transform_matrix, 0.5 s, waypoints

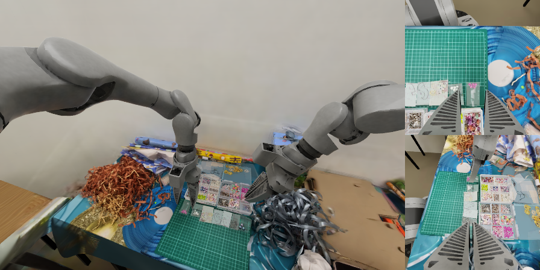R 388 -135 151, 10 42 -90, 98 -21 0, 6. L 444 87 47, -17 5 -98, 31 95 0, 54. Base. Camera 44 24 622, 84 -1 -54, -1 -100 0
right matrix: 0.192 0.977 0.096 0.388 0.880 -0.214 0.425 -0.135 0.435 0.003 -0.900 0.151; gripper: 0.006
left matrix: -0.937 0.306 -0.167 0.444 0.302 0.952 0.049 0.087 0.174 -0.005 -0.985 0.047; gripper: 0.054
base: 0.000 0.000 0.000

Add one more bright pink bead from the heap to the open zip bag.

right matrix: 0.192 0.977 0.096 0.388 0.880 -0.214 0.425 -0.135 0.435 0.003 -0.900 0.150
left matrix: -0.937 0.306 -0.167 0.444 0.302 0.952 0.049 0.087 0.174 -0.005 -0.985 0.072; gripper: 0.056
base: 0.000 0.000 -0.001
